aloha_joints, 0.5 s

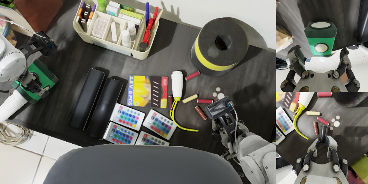R joints -119 -50 87 -121 -63 -5 44, 277 -247 42, 49 27 -83, 48 -88 -1, 22. L joints 34 -37 -18 -90 25 -8 -74, 381 311 80, -2 1 -100, -68 -73 1, 116. Camera 188 -9 1065, 17 0 -99, 2 -100 0
[0.587, -0.642, -0.319, -1.572, 0.442, -0.139, -1.291, 0.96, -2.078, -0.869, 1.523, -2.113, -1.094, -0.094, 0.761, 0.19]

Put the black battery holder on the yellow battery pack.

[0.492, -0.529, -0.328, -1.721, 0.337, -0.117, -1.385, 0.96, -1.922, -0.929, 1.350, -2.143, -1.179, -0.046, 0.886, 0.00]
